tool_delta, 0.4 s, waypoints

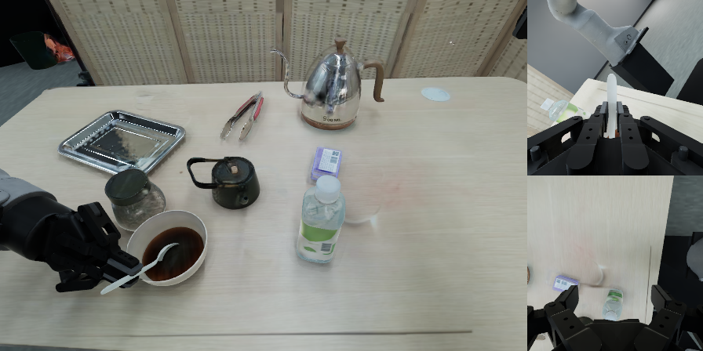R 241 87 212, 1 100 1, 2 1 -100, 85. L -188 322 138, 91 19 -37, -38 73 -56, 10. Camera 403, -2 73 68, 100 2 0

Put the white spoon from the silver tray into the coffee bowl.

L502501501500500500490
